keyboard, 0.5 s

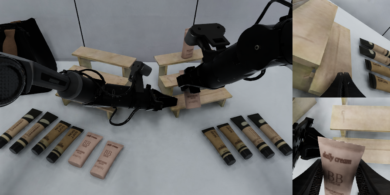R 111 297 372, -32 77 56, 92 10 39, 38. L 78 385 406, 94 28 19, 31 -47 -83, 0. Camera 439, 1 68 74, 100 -1 0

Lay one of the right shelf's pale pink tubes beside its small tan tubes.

R> d8 f54 s38 k25 q1 l8 x38 L> r1
